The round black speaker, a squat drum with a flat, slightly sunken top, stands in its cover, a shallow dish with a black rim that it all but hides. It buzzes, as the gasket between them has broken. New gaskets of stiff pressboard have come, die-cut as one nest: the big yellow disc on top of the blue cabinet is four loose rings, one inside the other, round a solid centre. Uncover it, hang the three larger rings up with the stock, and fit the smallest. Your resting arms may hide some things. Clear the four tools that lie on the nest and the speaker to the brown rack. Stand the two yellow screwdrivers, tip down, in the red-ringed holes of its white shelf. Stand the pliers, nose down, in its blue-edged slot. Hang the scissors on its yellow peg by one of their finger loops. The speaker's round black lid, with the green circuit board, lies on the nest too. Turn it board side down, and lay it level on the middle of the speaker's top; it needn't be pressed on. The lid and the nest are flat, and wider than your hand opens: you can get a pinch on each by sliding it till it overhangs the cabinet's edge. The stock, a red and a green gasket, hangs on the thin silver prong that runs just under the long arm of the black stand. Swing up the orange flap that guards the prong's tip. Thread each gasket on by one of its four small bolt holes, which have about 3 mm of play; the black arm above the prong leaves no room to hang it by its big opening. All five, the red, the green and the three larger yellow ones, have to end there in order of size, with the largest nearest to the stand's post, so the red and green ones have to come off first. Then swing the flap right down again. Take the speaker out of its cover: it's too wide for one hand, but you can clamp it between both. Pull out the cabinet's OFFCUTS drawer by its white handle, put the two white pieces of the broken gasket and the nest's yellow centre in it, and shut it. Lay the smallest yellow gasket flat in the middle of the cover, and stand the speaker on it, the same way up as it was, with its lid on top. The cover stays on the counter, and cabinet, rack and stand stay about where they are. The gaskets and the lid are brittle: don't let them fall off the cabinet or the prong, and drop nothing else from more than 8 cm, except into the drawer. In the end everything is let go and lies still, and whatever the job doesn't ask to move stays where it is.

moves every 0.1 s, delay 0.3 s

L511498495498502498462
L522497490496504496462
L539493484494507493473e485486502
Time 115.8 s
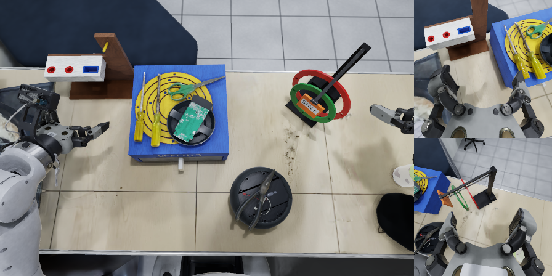C574 R594615304478558578596500527121e633630202 L422643304521558579597499474121e400654192

L550491479492508490492e481482504
L556491474490510491500
L561490473489512490500
L563488473490512490500e490485521
L563489473490511491500e488481523
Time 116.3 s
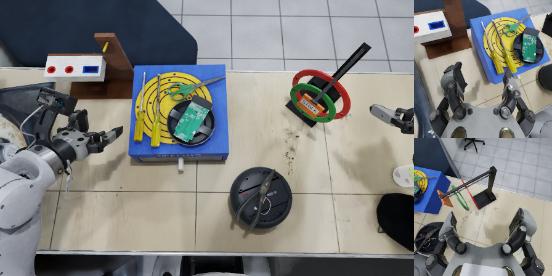C574 R594615304478558578596500527121e633630202 L440640296536562569593483466083e396650194

L561492471488512495500
L563492471488513496500
L564491472488513498500e507481548
L564492471487513499500e511476553
L560493471485513505500
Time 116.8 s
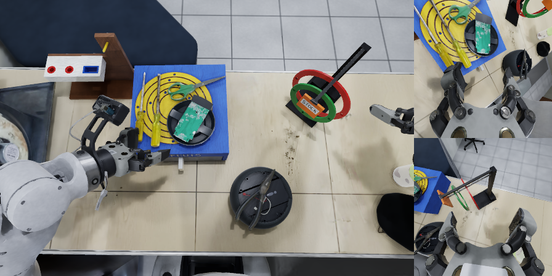C574 R594615304478558578596500527121e633630202 L471636282558567545580460456083e395643208

L562493469484514509500
L557490469485514517500e532422573
L549491469484514524500e542400566
L534489475487510531500e550385550
L523489479490507534500
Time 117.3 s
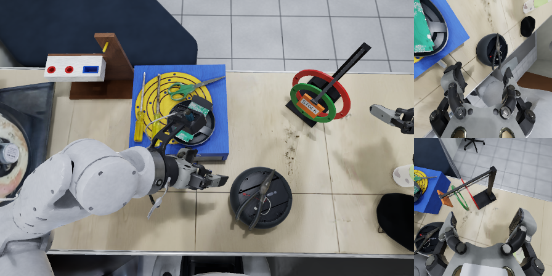C574 R594615304478558578596500527121e633630202 L503633266560579510573450453083e405627236

L510491484495503531500
L503495487499500527500
L503510486502499517500
L507523486505499509500
L511537485505501499500e508487495
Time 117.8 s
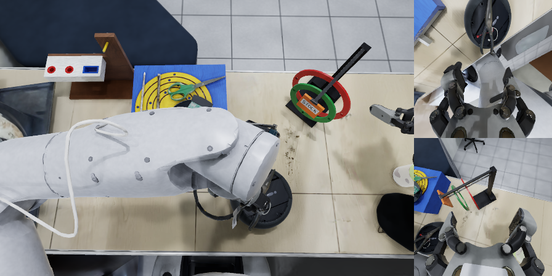C574 R594615304478558578596500527121e633630202 L516629252516597483584478451083e427580254

L512543489507502492500
L509537491504502492500
L506528491501502494500
L503515496501501496500
L500505497e498499499
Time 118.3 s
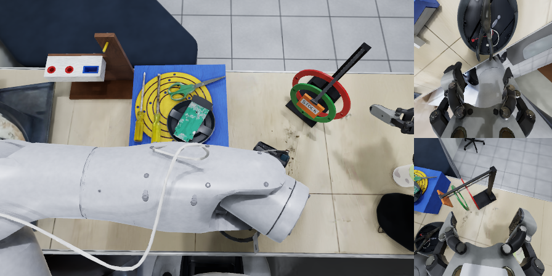C574 R594615304478558578596500527121e633630202 L522643247513599493585485449083e435570252

Le500494498
hold
hold
hold
L501507499503500505500
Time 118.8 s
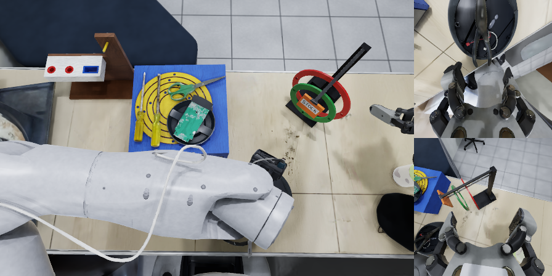C574 R594615304478558578596500527121e633630202 L523649245517598494584482448083e435573253

L502514498505501509500
L502519499506501510500
L502521501506500509500e533479491
L500520501504500505500
L500518502
L500513500e507496498
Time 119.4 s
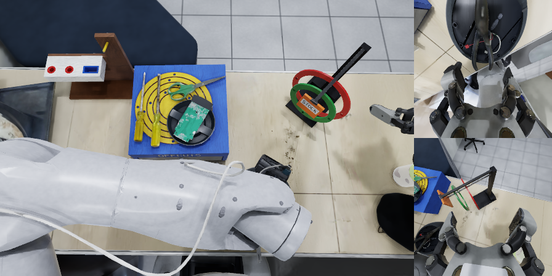C574 R594615304478558578596500527121e633630202 L524655245507600499585494447083e443568252

L500509499e509489494
L499503502501500501460
L499501501500500501460
L500500500500500500460
L500500500500500500460
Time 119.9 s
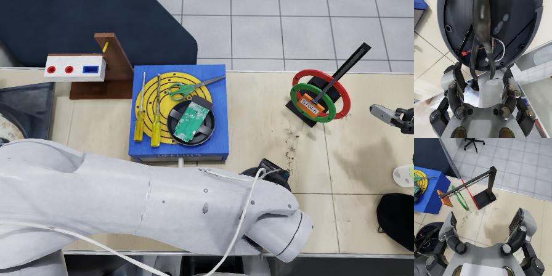C574 R594615304478558578596500527121e633630202 L525661245504600501585497447083e450564251

L500500500500500500460
L500500500500500500460
L500492500
L499485500
L500476501
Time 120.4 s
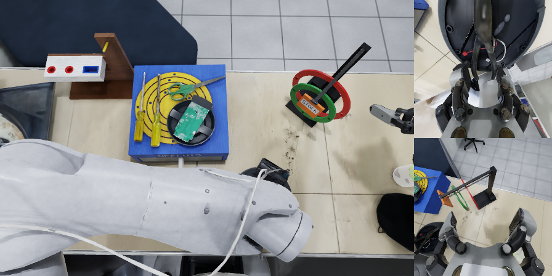C574 R594615304478558578596500527121e633630202 L524661245504600502585498447054e450563250

L500472501e499470479
L501475501e501469477
L499481505
L500491502
L501496502e501494495
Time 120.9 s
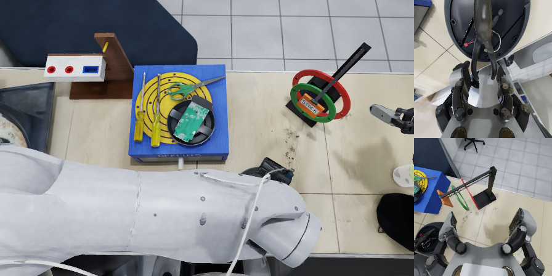C574 R594615304478558578596500527121e633630202 L524652244504600500584497446054e449557245

L501498501e501496496
L500499502
hold
hold
L493498508499505501490
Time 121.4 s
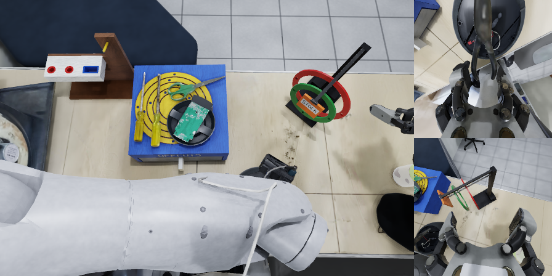C574 R594615304478558578596500527121e633630202 L524649245504600501585498447054e449551241

L485496515498511502490
L473492528498516504490
L466490535498521505490e485495495
L459489543500525507490
L456488545500527508490
L455487547502527509490
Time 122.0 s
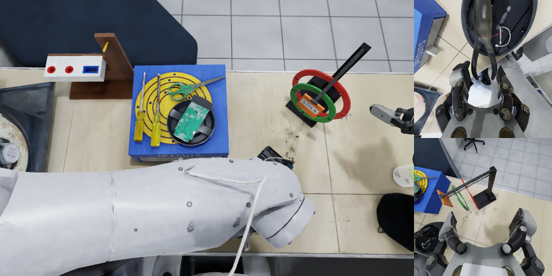C574 R594615304478558578596500527121e633630202 L516647251499600497571498430054e446550240

L455487547505527509490
L454486545507526511490
L454485544509525511490
L455483544511525512490
L455483542511524513490
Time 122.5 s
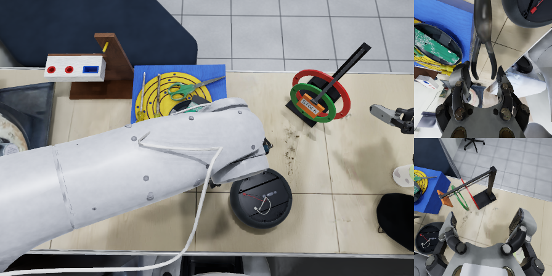C574 R594615304478558578596500527121e633630202 L493641274483598506525510404054e439549238

L456482540513523515490
L455481539514522515490e480494486
L456480537514522516490e477497486
L455479537515520518490
L457481535515519518490
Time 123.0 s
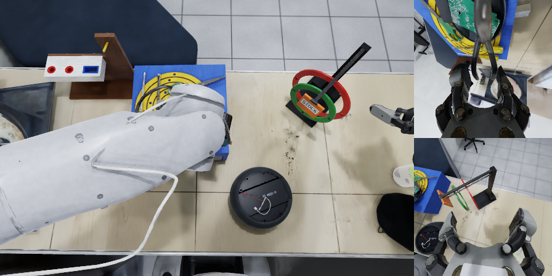C574 R594615304478558578596500527121e633630202 L471633296469588537475530408054e429547234

L457482533514519518490
L457483532514519518490
L457485532515518519490
L457489531514517519490
L457491530514517519490
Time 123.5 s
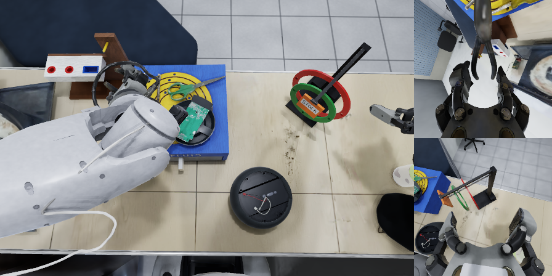C574 R594615304478558578596500527121e633630202 L449621316464560571432536436054e414550228

L457495529514517520490e480508484
L457497530515518521490e488503488
L458501526513515519490
L463505523511512515490
L473507516508509511490
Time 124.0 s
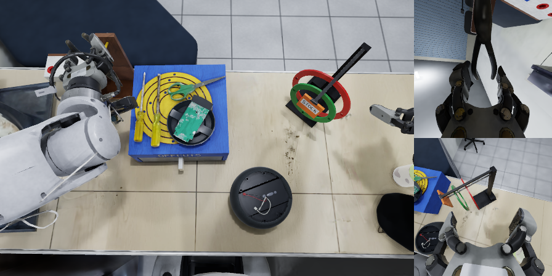C574 R594615304478558578596500527121e633630202 L429614333478525594406519473054e399558222

L479506512506506508490
L489503506503503504490
L495501502
hold
hold
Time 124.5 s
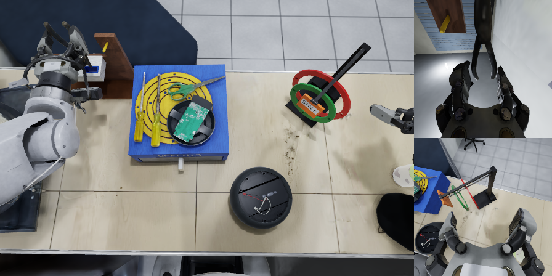C574 R594615304478558578596500527121e633630202 L416615342493507600400500493053e397561222

L500501500501502500490
L499502499501504500490
L497508499
L497511499
L500514500
L500514500
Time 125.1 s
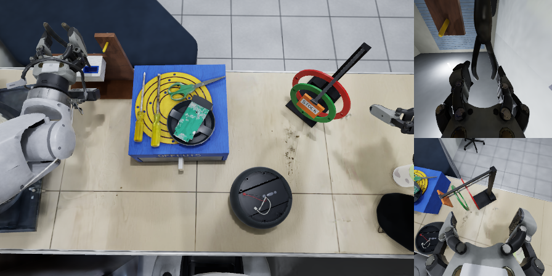C574 R594615304478558578596500527121e633630202 L416616342497506600400500497053e397562222

L500520500
L500526500
L500535500
L501540500
L501536500
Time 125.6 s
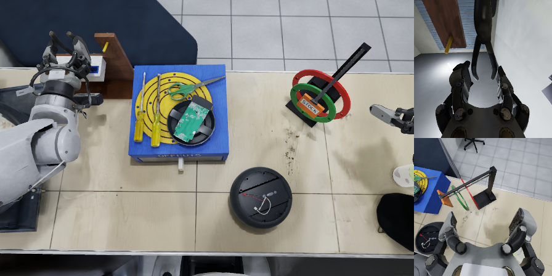C574 R594615304478558578596500527121e633630202 L415624342496505600400500496053e396566226

L501529500
L501514501500501500515
L501505500500501500515
L501499500501500500513
hold
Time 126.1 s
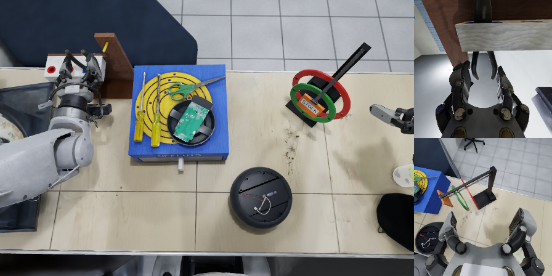C574 R594615304478558578596500527121e633630202 L415640342497506600400500497054e397574233

hold
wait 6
L500499490
L500499479
L502498468497500500474
L504496462495499501474
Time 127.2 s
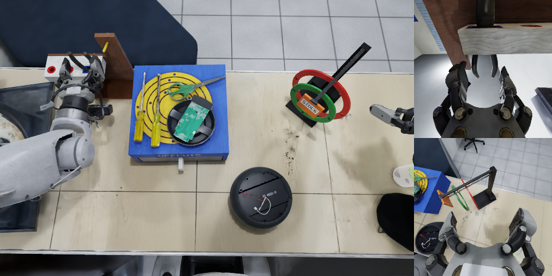C574 R594615304478558578596500527121e633630202 L416640341497505600400500497067e397574233

L517492458486498501483
L528491455477497501500
L541489456474497500500
L546494458472495499500
L551500459471498498500
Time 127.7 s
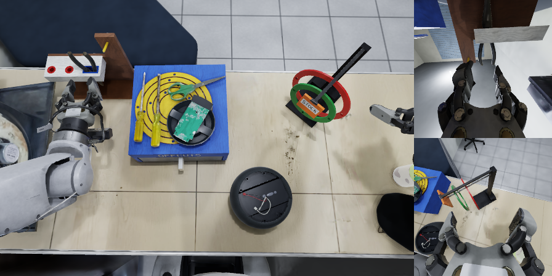C574 R594615304478558578596500527121e633630202 L420640323494522597400497494042e395566223

L553504461472501496500
L543505464476504496500
L536504468479507496500e521479489
L524502476485506497500e516484490
L516499484491505499500
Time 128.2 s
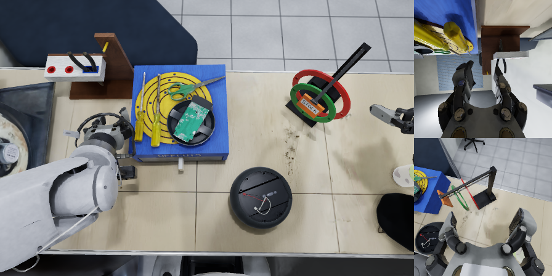C574 R594615304478558578596500527121e633630202 L443643300492569572400497491042e404548214

L508499492495503499500
L503498499
L500498502
L500499502
hold
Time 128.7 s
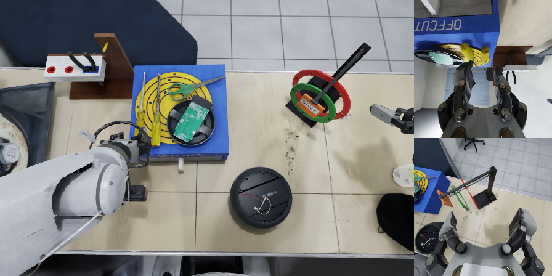C574 R594615304478558578596500527121e633630202 L453645290500583555400500500042e410542211

hold
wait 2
L499506505499500500500
L499513510497500500500
L499518513495500501500
L499519514495500501500
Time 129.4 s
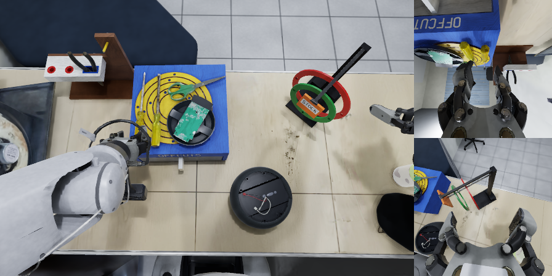C574 R594615304478558578596500527121e633630202 L452645291500583556400500500042e410542212

L499517512
L499516509
L500515508
L500514507
L500508504500500500460
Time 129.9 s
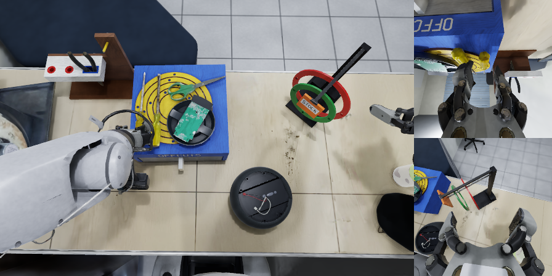C574 R594615304478558578596500527121e633630202 L452653297500586551400500500042e414545221

L500503501500500500460
L500500501500500500472
L500499501500500500479
L500499501500500500479
L500499501500500499479
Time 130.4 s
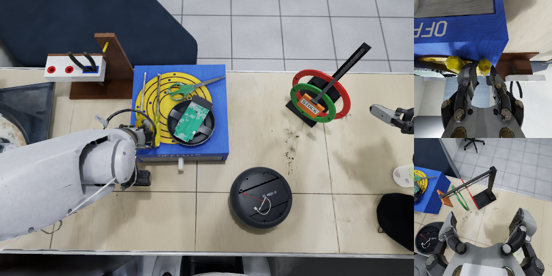C574 R594615304478558578596500527121e633630202 L452657299500586550400500500023e415547225

L500493497
L499486493
L499479489
L499476487
L500479490
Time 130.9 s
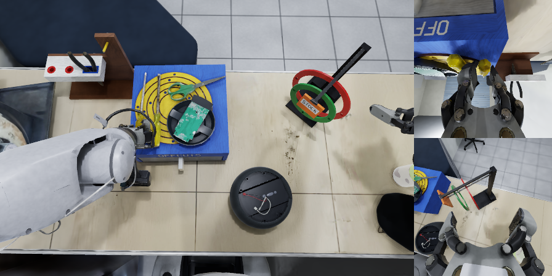C574 R594615304478558578596500527121e633630202 L452656298500587550400500500023e414546223

L500483492
L499491496
L499497499
hold
hold
